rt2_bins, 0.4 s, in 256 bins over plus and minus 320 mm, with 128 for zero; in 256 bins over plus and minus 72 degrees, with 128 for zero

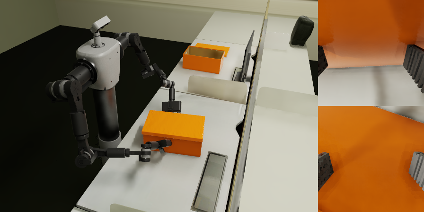R 507 -119 90, 16 79 -59, -89 -14 -43, 80. L 464 157 93, 24 -72 -65, -97 -16 -18, 80. Camera 963 -1468 1380, -29 77 -56, 94 35 0

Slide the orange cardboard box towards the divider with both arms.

0 128 137 128 130 128 127 1 130 137 128 128 126 126 3
